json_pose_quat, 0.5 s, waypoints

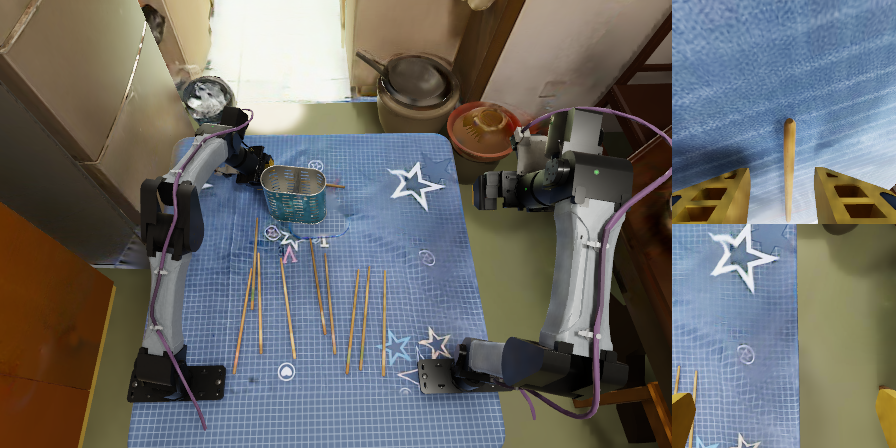R 274 -355 302, 46 0 -89, -2 -100 0, 93. L 525 141 18, 17 -44 -88, 95 -18 26, 31. Camera -110 -19 920, 47 -2 -88, -3 -100 1
{"right": {"position": [0.274, -0.355, 0.302], "rotation": [0.000, 0.971, -0.008, 0.239], "gripper": 0.093}, "left": {"position": [0.525, 0.141, 0.018], "rotation": [0.230, 0.764, 0.599, -0.072], "gripper": 0.031}}

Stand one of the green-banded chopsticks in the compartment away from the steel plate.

{"left": {"position": [0.465, 0.215, 0.062], "rotation": [0.248, 0.886, 0.391, 0.004], "gripper": 0.032}}
